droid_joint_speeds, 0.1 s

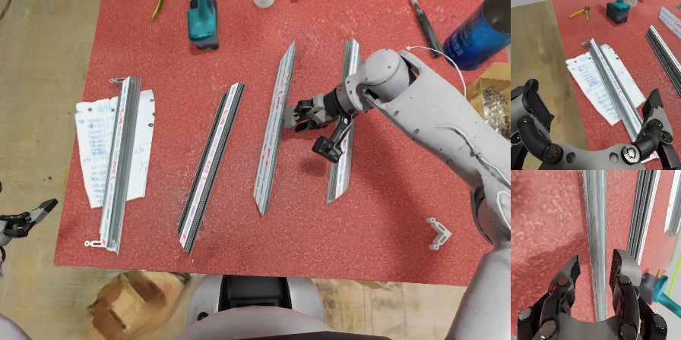R joints 13 -58 -28 -60 -110 -16 -62, 507 -105 59, -9 69 -72, 22 72 66, 40. L joints 97 -73 -148 -119 14 -51 -70, 350 442 186, 89 -37 -26, -39 -92 -2, 121. Camera 234 -2 753, 22 -1 -97, -4 -100 0

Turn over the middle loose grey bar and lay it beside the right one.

[-0.02, -0.11, -0.02, 0.13, -0.07, 0.09, -0.06, 0.67, 0.00, 0.00, 0.00, 0.00, 0.00, 0.00, 0.00, 0.00]
